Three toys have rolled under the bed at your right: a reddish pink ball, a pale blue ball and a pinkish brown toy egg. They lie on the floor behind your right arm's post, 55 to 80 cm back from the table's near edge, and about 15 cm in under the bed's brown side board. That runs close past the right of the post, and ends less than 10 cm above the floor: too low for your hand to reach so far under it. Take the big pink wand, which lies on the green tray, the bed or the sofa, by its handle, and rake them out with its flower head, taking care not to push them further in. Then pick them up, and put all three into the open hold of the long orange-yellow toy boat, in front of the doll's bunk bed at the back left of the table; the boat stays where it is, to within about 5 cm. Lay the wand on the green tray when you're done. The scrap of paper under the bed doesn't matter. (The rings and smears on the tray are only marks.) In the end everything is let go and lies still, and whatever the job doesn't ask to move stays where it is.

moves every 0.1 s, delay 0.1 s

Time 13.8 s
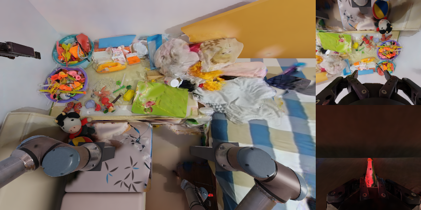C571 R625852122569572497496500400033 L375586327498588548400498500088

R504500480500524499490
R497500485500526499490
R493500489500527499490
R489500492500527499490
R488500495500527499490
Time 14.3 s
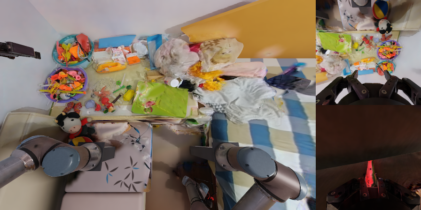C571 R626852116567572481472500404033 L375586327498588548400498500088

R486500497500527499490
R485500498500527499490
R485500499500527499490
R484500499500528500490
R484500499500528500490
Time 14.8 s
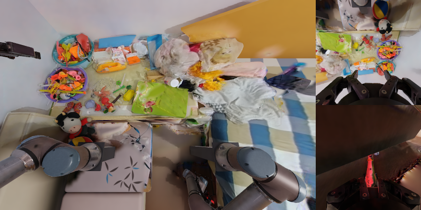C571 R622852115559572463447500415033 L375586327498588548400498500088

R484500500500528500490
R481500501500527500490
R479500502500527499490
R469500502500522499490
R459500503500518499490
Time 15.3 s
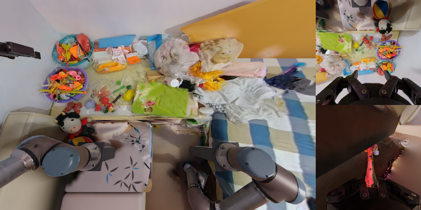C571 R616852114546572448425500434033 L375586327498588548400498500088

R450500503500512499490
R443500503500508500490
R440500504500505500490
R436500503500503500490
R435500503
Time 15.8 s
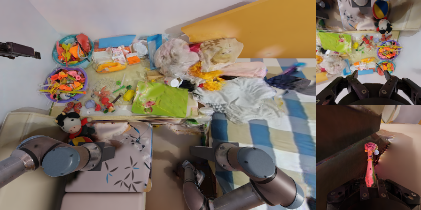C571 R601852115539572442417500444033 L375586327498588548400498500088

R435500503500502499490
R435499503500502499490
R435499503500503499490
R445499504
R455499505
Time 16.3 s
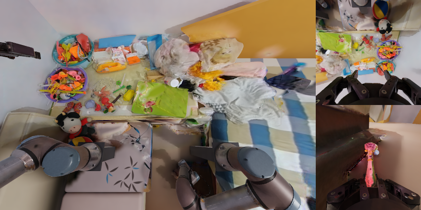C571 R581852116538572441416500446033 L375586327498588548400498500088

R480498511
R501496517500499500490
R511496523500494500490
R514497527500489500490
R508498532500480500490
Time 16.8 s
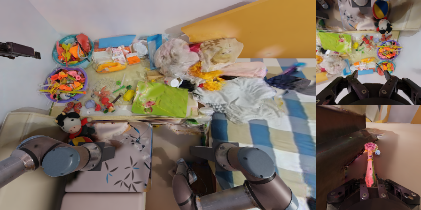C571 R575851120538572441416500446033 L375586327498588548400498500088

R503499537500474500490
R498500543500467500490
R495500547500462499490
R493500551500458499490
R492499554499455499490
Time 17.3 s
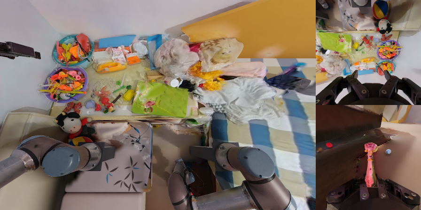C571 R575852132554572457437500422033 L375586327498588548400498500088

R491499556499453499490
R490499557499452499490
R489499555499454499490
R489499553500456499490
R490499543500464499490
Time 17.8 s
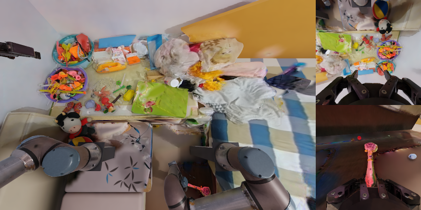C571 R572852149568572487481500402033 L375586327498588548400498500088

R492499535500470499490
R494499523500480499490
R496499514500488500490
R498499507500494500490
R499500503500497500490
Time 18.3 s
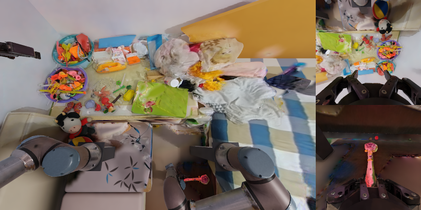C571 R571852157570572503504500400033 L375586327498588548400498500088

hold
hold
hold
hold
hold
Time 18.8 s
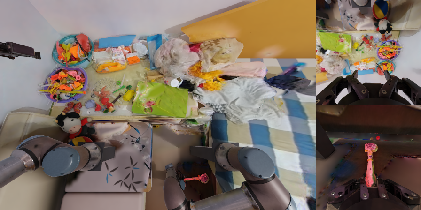C571 R570852158570572505507500400033 L375586327498588548400498500088

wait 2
R511500506500498500490
R522499513500496500490
R544499523500494500490
R563499532500492499490
R575499534500492499490
R581499533500492499490
R583499529500494500490
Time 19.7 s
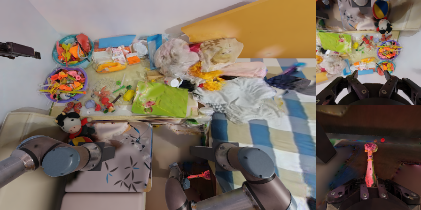C571 R583852164569572509513500401033 L375586327498588548400498500088

R584499525500496500490
R585499521
R585499519
R583499517
R581499517
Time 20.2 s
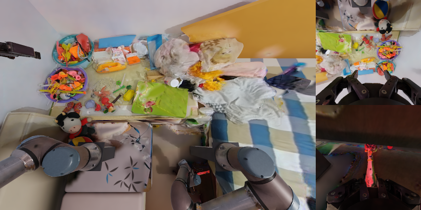C571 R608852171569572512517500401033 L375586327498588548400498500088

R569499510500502499490
R557499503500505499490
R539499488500511499490
R525499476501517500490
R514499466501521500490
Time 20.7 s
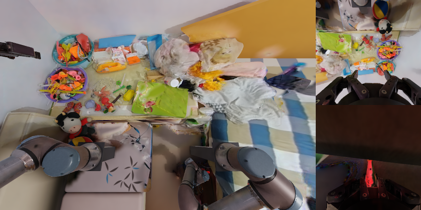C571 R628852171570571508511500401033 L375586327498588548400498500088

R507499459501524500490
R501500457500525500490
R498500457500526500490
R495500460500526500490
R493499463500527499490
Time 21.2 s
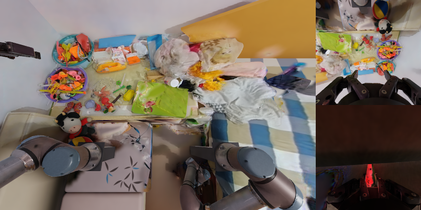C571 R629852159569572490486500401033 L375586327498588548400498500088

R491499463500527499490
R488499462500527499490
R487500461500526500490
R486500459500525500490
R486500459500524500490
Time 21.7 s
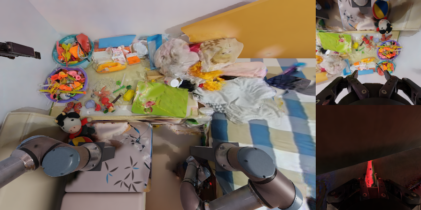C571 R626852149565572474462500408033 L375586327498588548400498500088

R486499459500522500490
R487499461499521500490
R487499463499521500490
R487499466499520500490
R488499468500520499490
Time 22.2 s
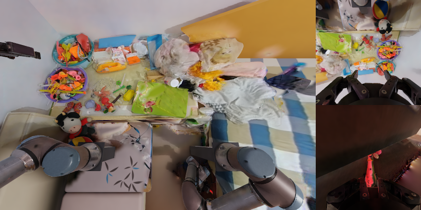C571 R621852137556572459442500419033 L375586327498588548400498500088

R488499471500520499490
R488499472500520499490
R485500473500520500490
R483500473500520500490
R472500479500517500490
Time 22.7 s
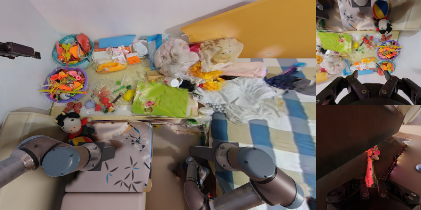C571 R617851128547572448426500433033 L375586327498588548400498500088

R462500484500514500490
R452500491500510500490
R444500496500507500490
R439500499500505500490
R436499501500504500490
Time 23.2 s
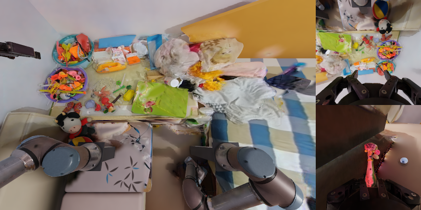C571 R606852123540572443418500443033 L375586327498588548400498500088

R436499502500503500490
R435499503
R438499503499503500490
R442498503
R461491506
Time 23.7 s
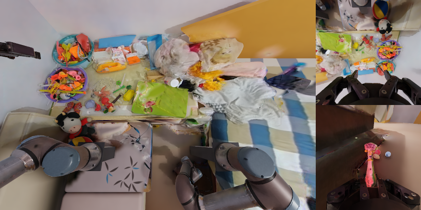C571 R587852124538572441416500446033 L375586327498588548400498500088

R478483509
R495477511
R507473512
R508478509
R507484506
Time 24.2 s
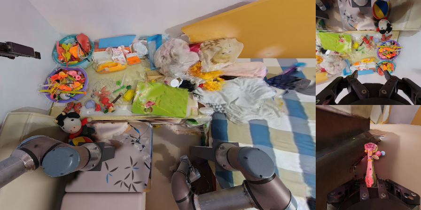C571 R581846127537571440415500447033 L375586327498588548400498500088

R504491503
R501495502
R500497501
hold
hold
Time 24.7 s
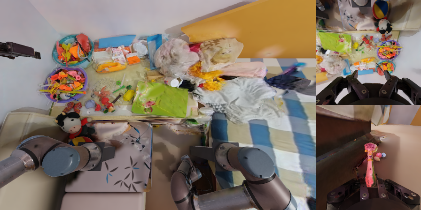C571 R582844127537571440415500447033 L375586327498588548400498500088

hold
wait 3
R499488501501501499490
R497476502
R488454512503505497490
R480437521505508495490
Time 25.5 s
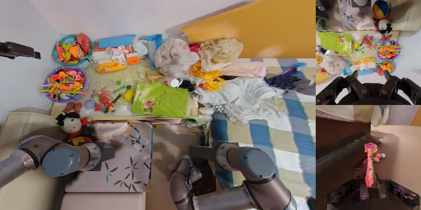C571 R582841128537571440415500448033 L375586327498588548400498500088

R468424537508514491490
R460416549510518488490
R454414562511522485490
R451415570511525483490
R451416576510526482490
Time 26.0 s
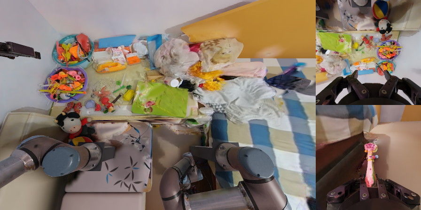C571 R570817141534573441408514464033 L375586327498588548400498500088

R451417580509526482490
R452419583508525483490
R453420585507524484490
R455422587506523486490
R456423589505522488490
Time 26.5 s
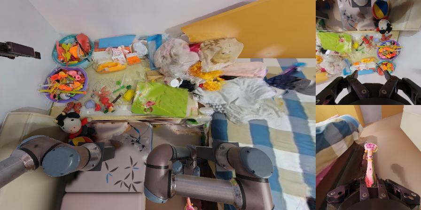C571 R555795163531573439406531489033 L375586327498588548400498500088

R458424591504522490490
R460425592503522492490
R462427594503523495490
R463427595503523497490
R465428596504525499490
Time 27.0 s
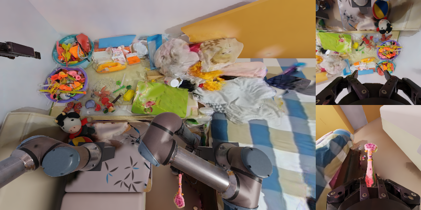C571 R542773190523573435409540512033 L375586327498588548400498500088

R466429597504526500490
R468429598505528502490
R470430599506529504490
R473430601507531506490
R476431602508532508490
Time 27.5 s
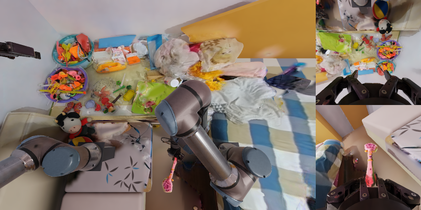C571 R531751220504576435416538539033 L375586327498588548400498500088

R479431604509534510490
R481432605510536511490
R484433607510538513490
R487434608511540514490
R491436610512541515490
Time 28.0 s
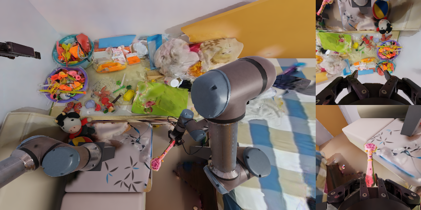C571 R523731251474580446432525569033 L375586327498588548400498500088

R494438611512542515490
R499442614512544515490
R503445616511545515490
R508454615509545515490
R511462614507545514490
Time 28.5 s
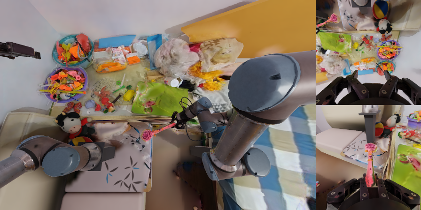C571 R521713285444579475467506594033 L375586327498588548400498500088

R512482600505540513490
R513499586503535511490
R510523563501526509490
R508541544500519507490
R505547526500512504490
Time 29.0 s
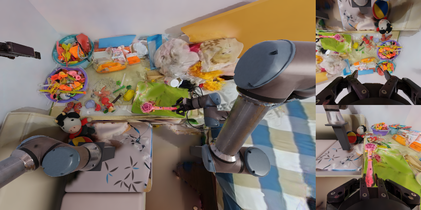C571 R525709315429571506508499600033 L375586327498588548400498500088

R503548513500507502490
R502542506500504501490
R501535502
R500525501499501500520
R500516500499500500520
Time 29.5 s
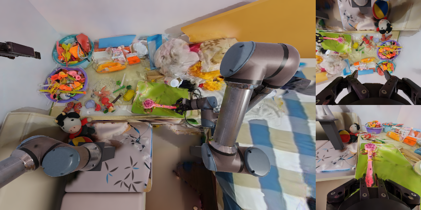C571 R526721318429569511514500599033 L375586327498588548400498500088

R500509500499500500520
R500504500500500500520
R500502500500500500519
hold
hold
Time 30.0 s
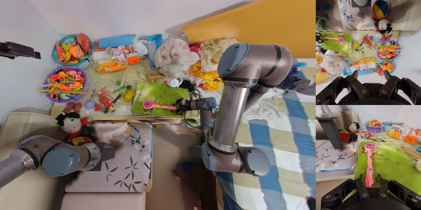C571 R526724318429569510514500599053 L375586327498588548400498500088

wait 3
R503488499
R507476499
R512460498
R516447497500499499500
R516446489499497495500
R515448481498495491500
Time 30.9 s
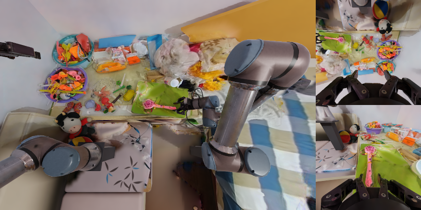C571 R528716318429569510514500599053 L375586327498588548400498500088

R511462462496490483500
R507475445494487476500
R503492424492482469500
R501505410491479464500
R500517397490478462500
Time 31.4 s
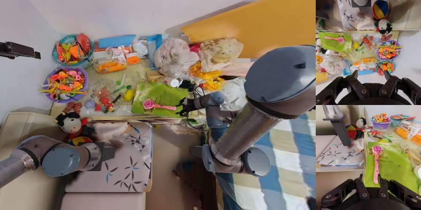C571 R531706306443582500504503600053 L375586327498588548400498500088

R501524389489477461500
R502530384490478462500
R504533382490479464500
R507535382492480466500
R509537381494481468500
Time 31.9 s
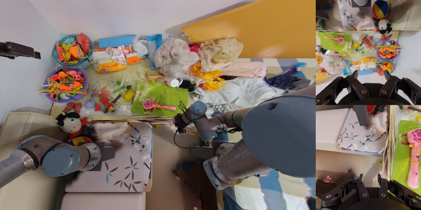C571 R530713273480596480484517597053 L375586327498588548400498500088

R512538383496481471500
R514538383498482473500
R516539384500482477500
R518540385502482479500
R521542386504482483500
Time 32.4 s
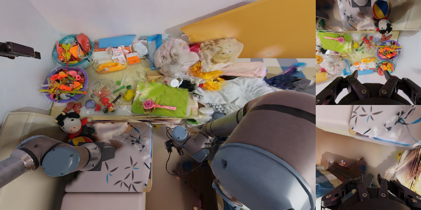C571 R533725238514596474473528592053 L375586327498588548400498500088

R523543387505483485500
R527545388506483489500
R530546389506484491500
R533548390506484494500
R536549391505485496500
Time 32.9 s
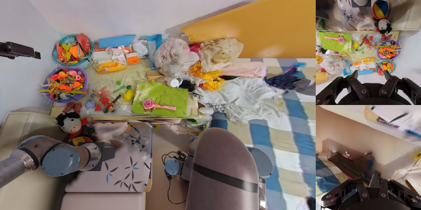C571 R539738204532593483461529587053 L375586327498588548400498500088

R539551393505486498500
R541553395504486500500
R542555396504487501500
R543556397503487503500
R544557398502488504500
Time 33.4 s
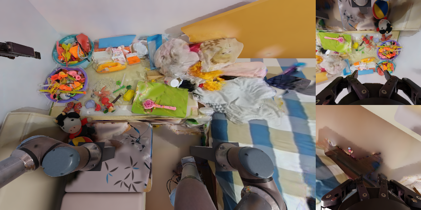C571 R549753172535593493448526582053 L375586327498588548400498500088

R544558398502488506500
R545559399501489507500
R546560400501490508500
R547561401500490509500
R547562402500491510500
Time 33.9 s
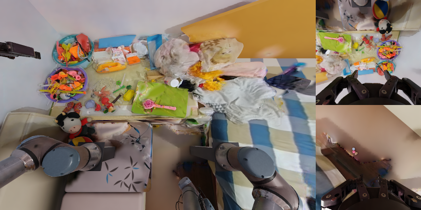C571 R561771141530595499437520575053 L375586327498588548400498500088

R547564403499491511500
R547566405499492512500
R546569407499492513500
R546572409500493514500
R544578414500494515500
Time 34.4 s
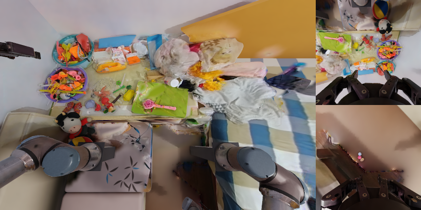C571 R574790112518598500429513569053 L375586327498588548400498500088

R542583419499495516500
R536585434499496514500
R530586448499497512500
R521574467499498508500
R514562481499499505500
